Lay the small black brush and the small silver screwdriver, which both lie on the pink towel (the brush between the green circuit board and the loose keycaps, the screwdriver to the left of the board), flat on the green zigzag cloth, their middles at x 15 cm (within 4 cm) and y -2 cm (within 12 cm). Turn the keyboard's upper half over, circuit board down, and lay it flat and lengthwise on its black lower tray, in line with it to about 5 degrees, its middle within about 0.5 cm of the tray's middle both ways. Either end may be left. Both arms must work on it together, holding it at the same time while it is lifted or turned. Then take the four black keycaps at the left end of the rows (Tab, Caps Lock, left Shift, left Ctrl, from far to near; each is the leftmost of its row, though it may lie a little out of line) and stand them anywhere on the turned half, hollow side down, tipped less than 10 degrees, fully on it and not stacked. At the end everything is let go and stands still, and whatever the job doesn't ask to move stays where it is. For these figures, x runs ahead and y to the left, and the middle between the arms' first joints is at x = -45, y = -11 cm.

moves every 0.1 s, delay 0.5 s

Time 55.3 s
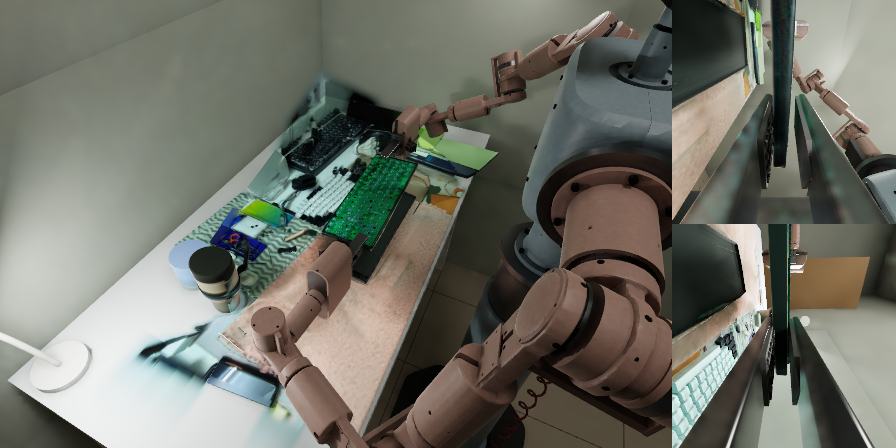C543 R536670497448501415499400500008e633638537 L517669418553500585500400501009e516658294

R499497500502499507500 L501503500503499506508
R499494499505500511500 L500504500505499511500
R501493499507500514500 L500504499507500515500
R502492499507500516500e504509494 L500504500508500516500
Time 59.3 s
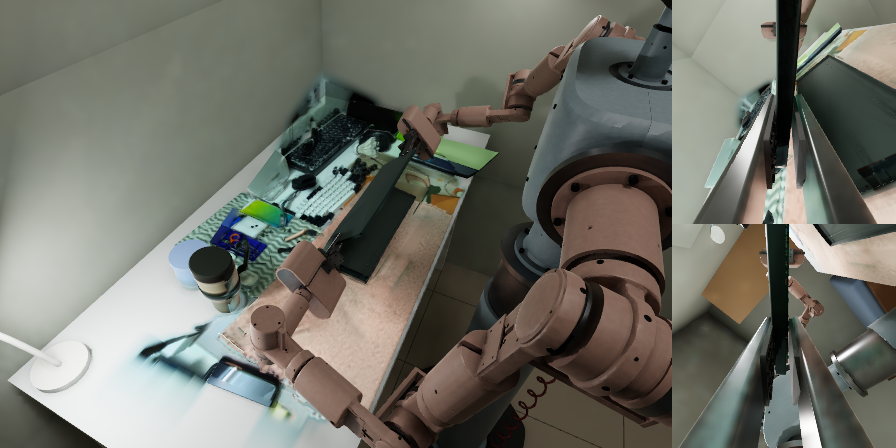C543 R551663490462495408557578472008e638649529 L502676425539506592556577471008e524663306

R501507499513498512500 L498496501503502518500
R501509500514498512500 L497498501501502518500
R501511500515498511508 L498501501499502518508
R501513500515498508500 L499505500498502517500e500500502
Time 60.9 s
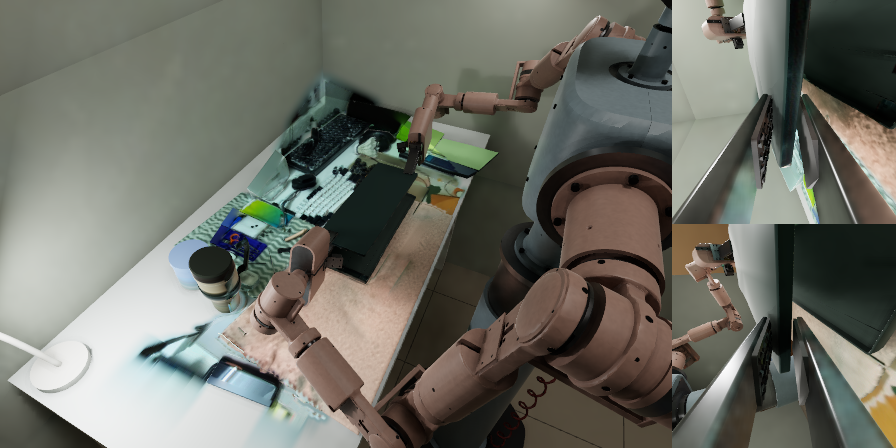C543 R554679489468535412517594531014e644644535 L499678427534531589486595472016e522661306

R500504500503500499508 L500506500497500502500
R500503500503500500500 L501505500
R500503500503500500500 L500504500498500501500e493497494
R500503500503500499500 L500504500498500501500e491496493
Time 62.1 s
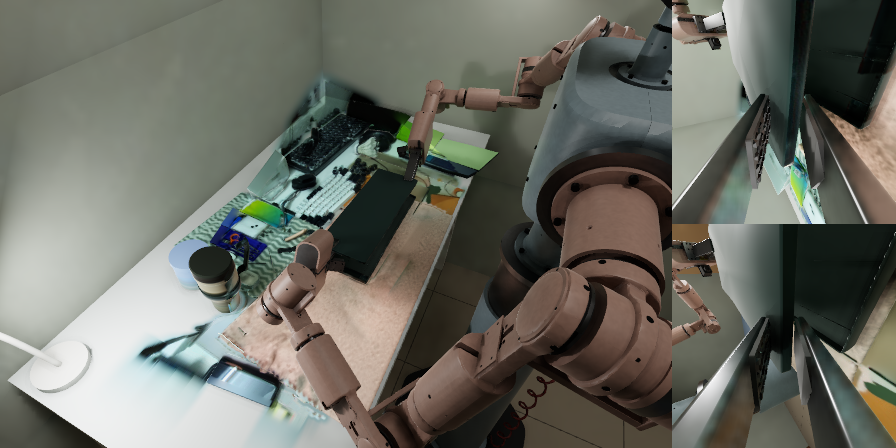C543 R554685489469547417520588542016e646643537 L499684427531542585480591462020e517659303

R500502499 L500503500
R500501500501500500500 L500503500498500501500
R500502500502500499500 L500503500
R500502500 L500503500
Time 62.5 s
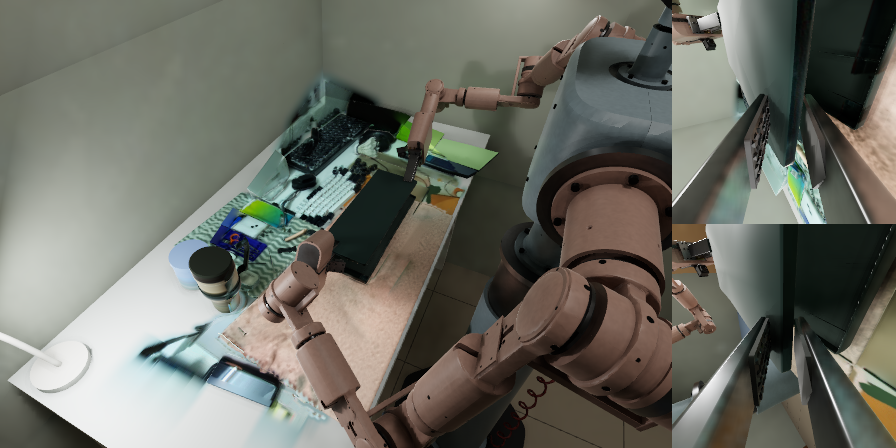C543 R554686489470550419521587545016e646642537 L499686427531544584479589461021e516659302

R499502500502499500500 L500503500499500500500
L500502500e495497496
Le495497495
hold
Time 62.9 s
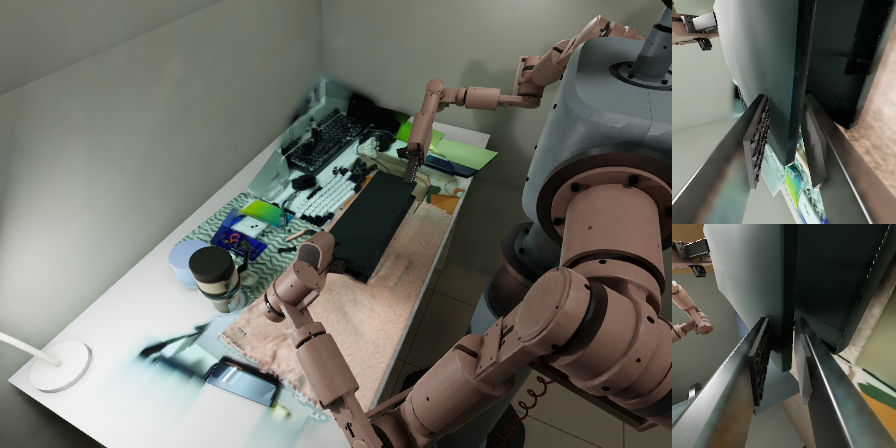C543 R554687489470551420522586546016e646642537 L499687426530546583478589459021e515658301

hold
hold
hold
R501502500 L501503499
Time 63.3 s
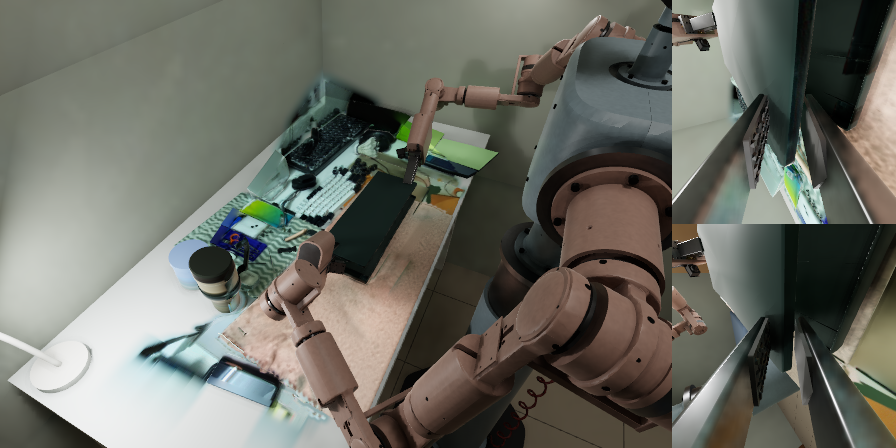C543 R554687490471553420523585548017e645642537 L499688427530547583478588459021e515658301

R502505500 L502505499
R503508500 L503508500
R503511500 L504511500
R502511500 L503511500
R502511500 L501511500e498499495
R501509500 L500508500e496498495
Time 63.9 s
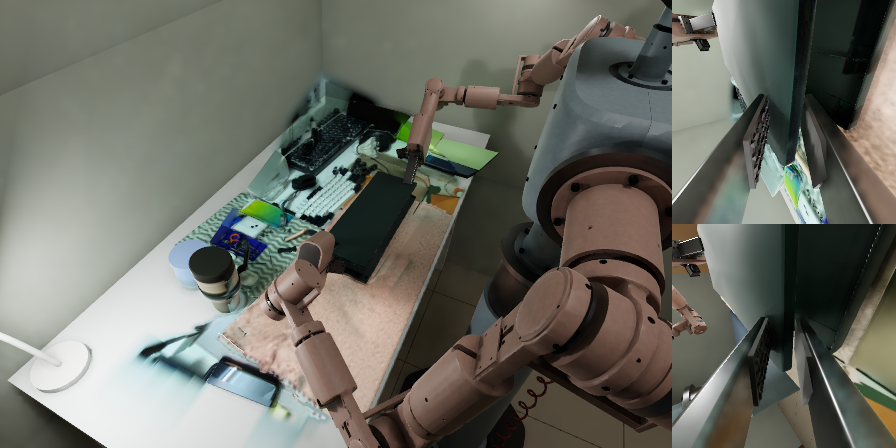C543 R554688490471553420522585548017e646642537 L499688427530547583477588459021e515658301

R500506500 L500506499
R500501499499501500514 L500503499500500500508
R500499498499501500506
R502499503
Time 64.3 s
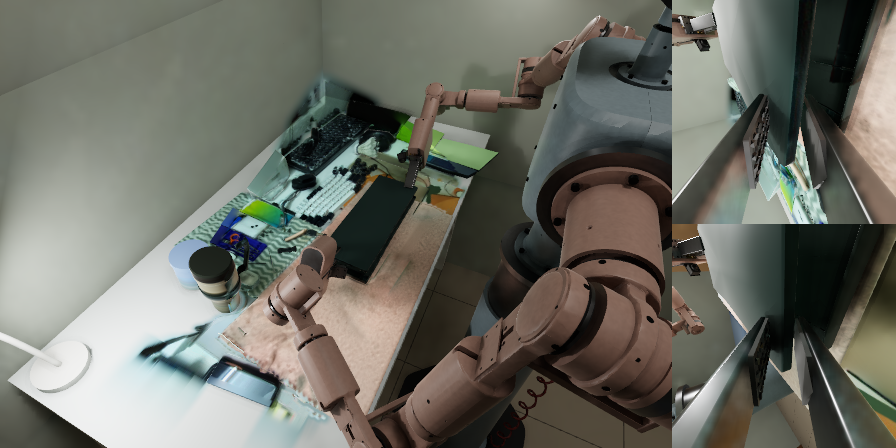C543 R555692490471553420522585548017e646643536 L501692427530547583477588459021e516659300

R504500507
R505500509 Le494496495
R505500510 Le493496495
R504496509 L499499500499499501514
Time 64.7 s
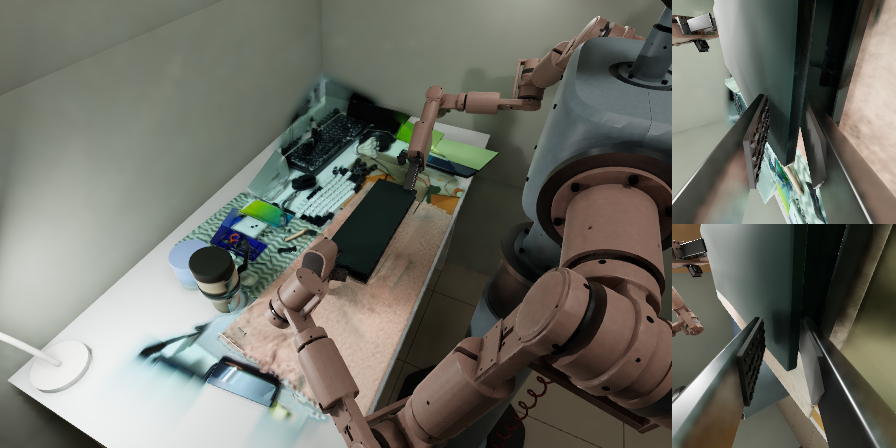C543 R555693489470552420522585547026e646644536 L501694426530547583477588458021e515658299

R504493507 L501497502500500500506
R502493505501500499511 L500497498
R501493502501500499511 L497499493
R500491500504495503500 L496500492
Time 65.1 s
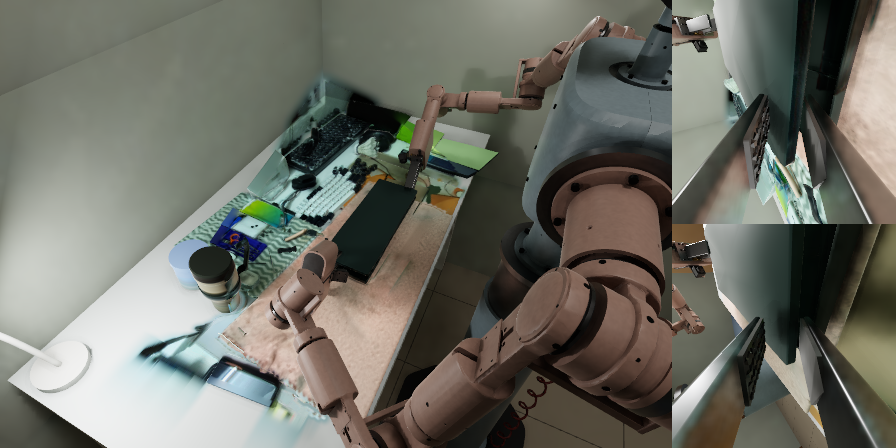C543 R556693492470551420521586547024e647643536 L501695426531547583477588458021e514658299

R498489499507490505500 L495500491
R497492500505493503500 L497499495e492494490
R497492500506493504500 L498499495e492494490
R498489499508490506500 L496500492
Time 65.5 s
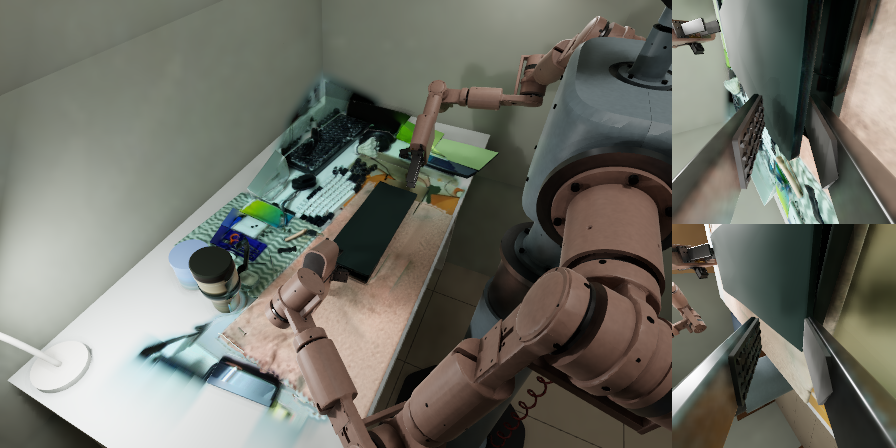C543 R557690494470552420522585547034e647641538 L501694425531547583477588458028e514657298

R498492499505494504500 L498500495
R497491499505494503500 L498497496500499500504
R498490499508490505500 L498493494
R496487499509488507500 L496486490500500500517
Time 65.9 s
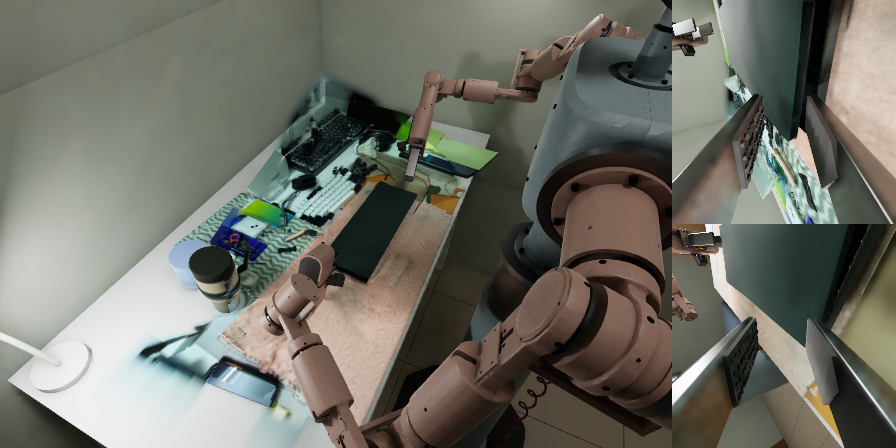C543 R557686494476557422511582557034e643638540 L500694422531547583477588458028e512656295

R496487499509488506500 L494480488499500500516
R497490499507492504500 L495482491499500500526e487489487
R498493499504495503500 L496488494500500500521
R499496500503496502500 L498491495500500500507
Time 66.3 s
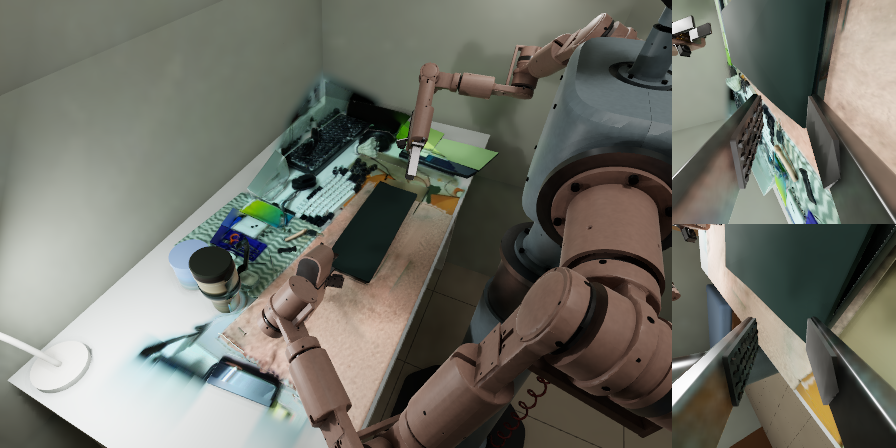C543 R555681494481563425497577564034e639636541 L498692421530547583477588459031e511655292

R499497500503497501500 L499492496
R499497500503498501500 L498492497
R500498500502498501500 L498493497
R500498500502498501500 L499494497
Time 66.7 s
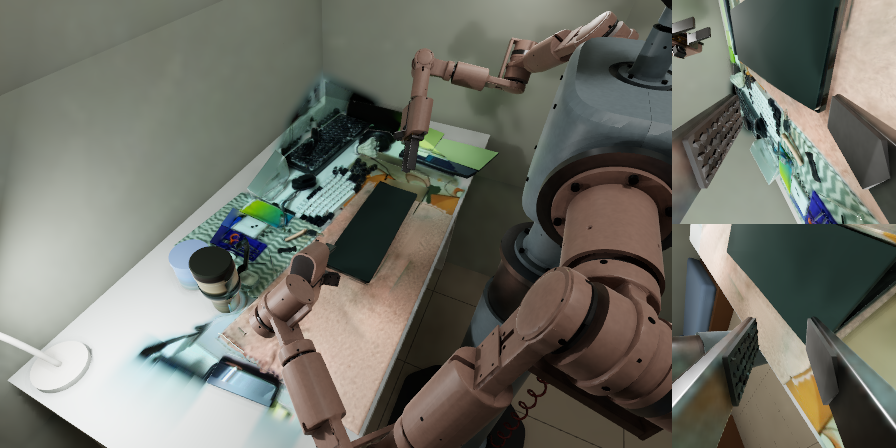C543 R554677493486569429482569570034e634633543 L496685416530547583477588458067e508652288

R500498500502498501500 L500495497
L500496498
R500500500501498501500 L500496498500500500515
R499500500502498501500 L500496499500500500515
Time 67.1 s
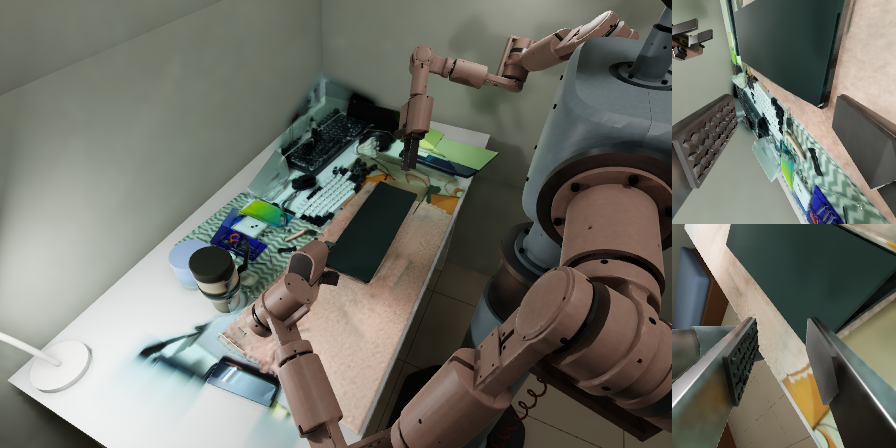C543 R554676493487571431479566572034e632632543 L495683415530548583477588458067e507651287

R499499500502498500500 L500496499500500500505e493493494
R500499500501498501500 L500496499e493493494
L500497498
R500500500501499500500 L500498498
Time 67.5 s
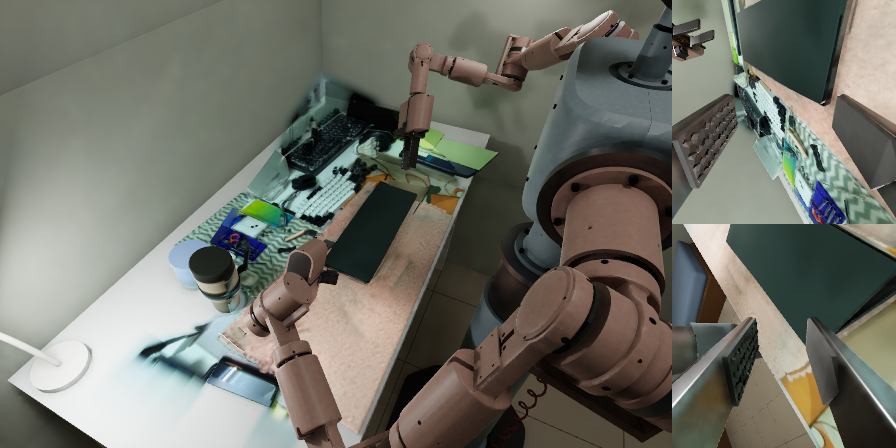C543 R554675493487572432475565572034e631631543 L495681414530548583477588458077e506650286

R500500500502499500500 L500498499
R499500500502499501500 L500498499
L500497500
R500499500501498500500 L500498500
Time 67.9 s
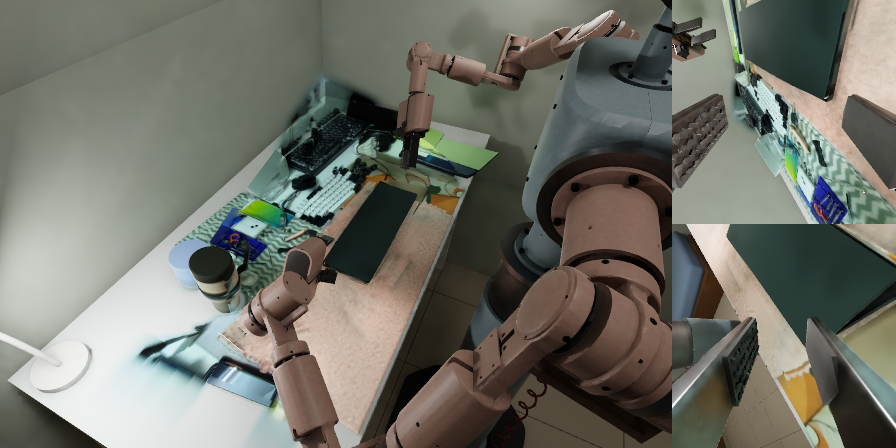C543 R554674493488573432472563573034e630631543 L494679413529548583476588458082e505649285

L500498499
R499499500502499501500 L501498499
L501498499
R500499500501498501500 L500497499e494493495
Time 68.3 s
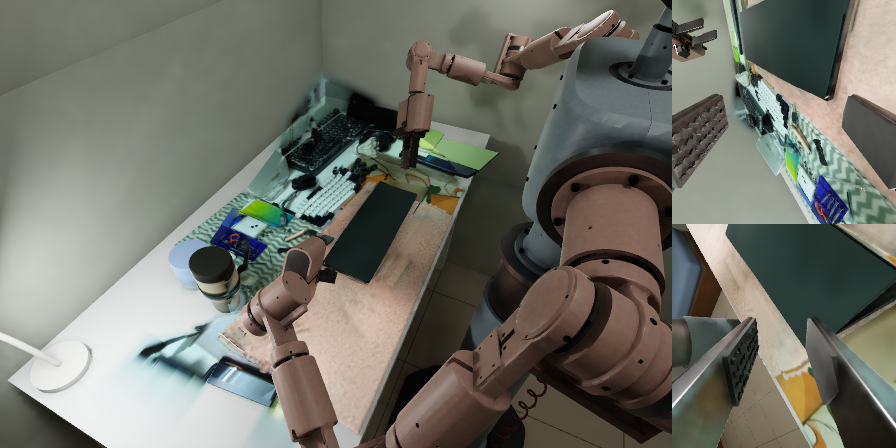C543 R554674493489574433471562573034e630630543 L494678413530548583477588458082e504648284

L500497499e494493495
R500499500501498501500 L500498499
hold
hold
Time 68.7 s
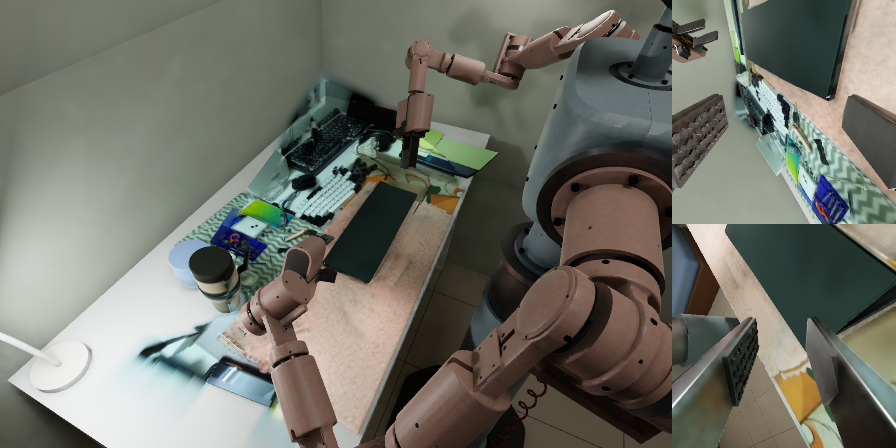C543 R553674493489575434469560574034e629630543 L494677413530548583477588458082e504648283

hold
hold
hold
hold
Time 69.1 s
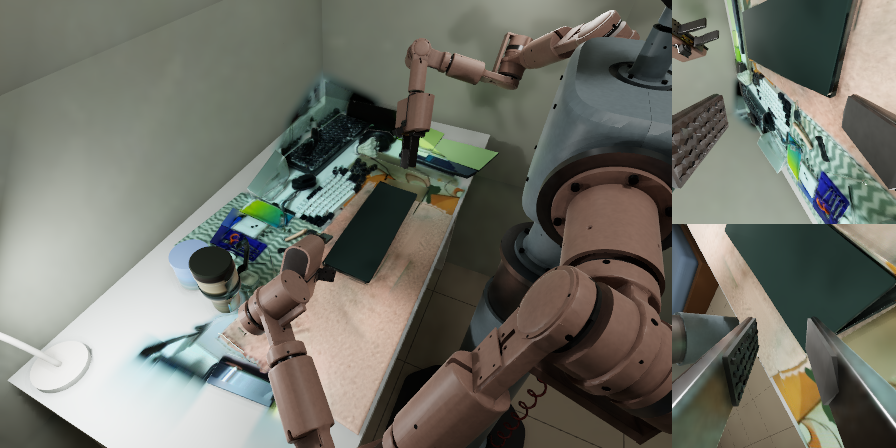C543 R553674493489575435468559574034e629630543 L494676412529548583476588458082e503647283

hold
hold
R498504500504504498500 L503504502495500502495
R497509501507509495500 L507509503489500504495
